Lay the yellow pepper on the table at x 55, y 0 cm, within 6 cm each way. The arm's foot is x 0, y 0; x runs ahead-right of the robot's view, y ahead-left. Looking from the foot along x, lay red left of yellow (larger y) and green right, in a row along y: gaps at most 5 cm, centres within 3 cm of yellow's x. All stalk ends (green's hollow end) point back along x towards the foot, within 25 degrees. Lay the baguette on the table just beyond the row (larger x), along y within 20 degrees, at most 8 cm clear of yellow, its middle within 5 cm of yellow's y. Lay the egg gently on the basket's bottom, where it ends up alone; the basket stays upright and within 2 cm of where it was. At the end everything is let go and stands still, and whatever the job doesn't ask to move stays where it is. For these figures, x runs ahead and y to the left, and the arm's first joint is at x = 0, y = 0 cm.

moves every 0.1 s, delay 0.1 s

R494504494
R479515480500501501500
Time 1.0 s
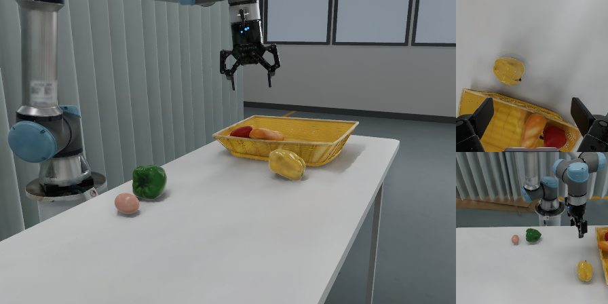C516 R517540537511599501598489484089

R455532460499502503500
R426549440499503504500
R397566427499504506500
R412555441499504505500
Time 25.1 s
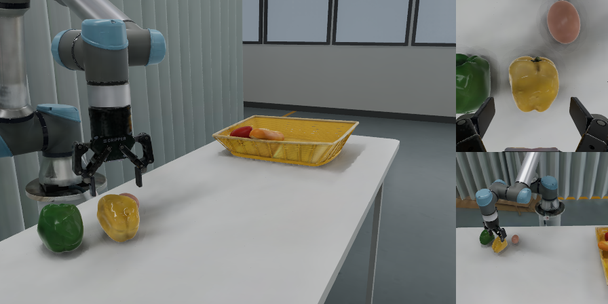C516 R447577454500600500414500449087

R501503500
R501503500
R500503500
R499503500
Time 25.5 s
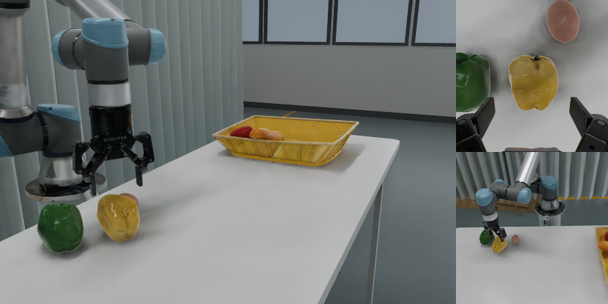C516 R447576454501600500414500449087

R499503501
R499502501
hold
hold
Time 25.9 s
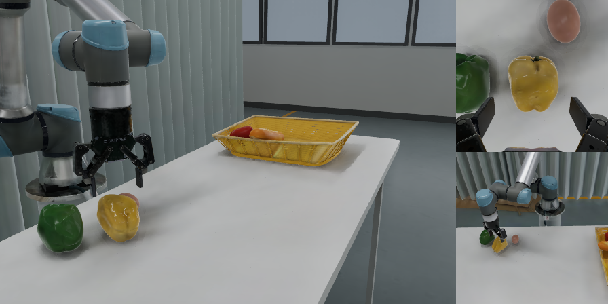C516 R447577454500600500414500449087

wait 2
R505499502500498501500
R521498508500492501500
R544496519500483502500
R573494534500472503500
R600491554500461505500
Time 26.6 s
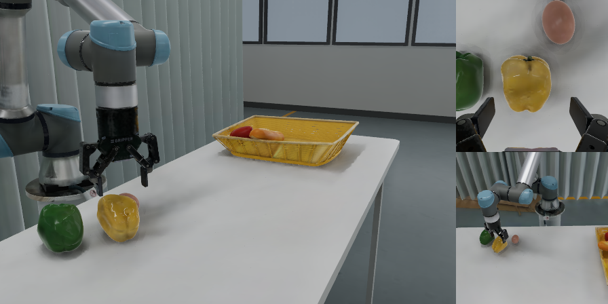C516 R453577457499600500418499442087

R623489576500450506500
R601491565500459505500
R612490586499452506500
R581492566499465504500
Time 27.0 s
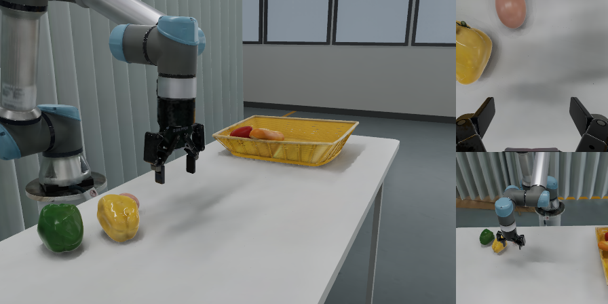C516 R479575472494600499445496417087

R597491592499455505500
R573492573499466504500
R589490604499455505500
R567492582499465504500
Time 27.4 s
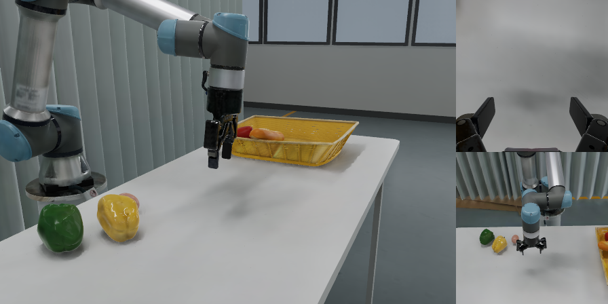C516 R500573491491600496475494403087

R580490616499454506500
R560492591499464504500
R570490625499453506500
R552492598499464504500
